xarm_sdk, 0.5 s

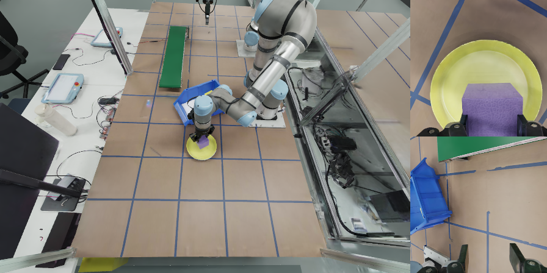R 416 -216 290, 1 65 -76, 0 -76 -65, 50. L 440 644 105, 0 -1 -100, -88 -48 1, 50. Camera 455 1073 917, -4 -48 -88, -100 0 4
right.set_servo_cartesian([416.3, -216.1, 290.0, -139.8, -0.3, -0.5])
right.set_gripper_position(481)
left.set_servo_cartesian([439.9, 643.5, 104.7, 179.7, -0.2, -61.3])
left.set_gripper_position(487)

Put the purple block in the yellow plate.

right.set_servo_cartesian([416.4, -216.3, 290.2, -139.8, -0.3, -0.5])
right.set_gripper_position(484)
left.set_servo_cartesian([439.7, 644.5, 88.9, 179.7, -0.2, -61.3])
left.set_gripper_position(93)
